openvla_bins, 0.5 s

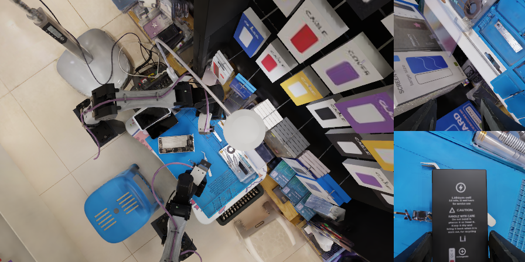R 11 187 1131, 39 -40 83, 86 48 -18, 47. L 90 -54 1046, 56 36 75, -80 -2 60, 37. Camera 1195, 0 -5 -100

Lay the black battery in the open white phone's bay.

92 121 130 131 119 174 117 91 131 111 119 95 126 108
